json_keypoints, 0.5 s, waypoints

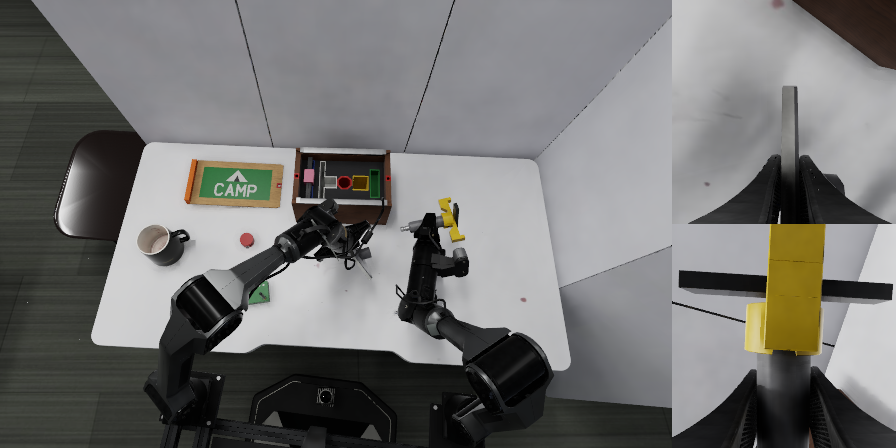R 399 -214 187, 97 -18 -15, -19 -27 -94, 25. L 355 -34 105, 14 -30 -94, 52 -79 33, 9. Camera 52 -18 996, 37 3 -93, 7 -100 0
{"right": {"points": [282.5, -192.1, 204.9, 403.5, -207.5, 208.3, 394.9, -219.7, 166.1]}, "left": {"points": [337.8, 2.2, 218.4, 362.5, -45.1, 109.9, 347.5, -22.3, 100.4]}}

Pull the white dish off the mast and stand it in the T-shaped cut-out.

{"right": {"points": [280.9, -188.8, 196.1, 399.8, -193.1, 177.6, 395.1, -199.6, 159.3]}, "left": {"points": [333.8, -1.3, 248.6, 369.2, -61.0, 150.1, 359.3, -46.8, 140.0]}}
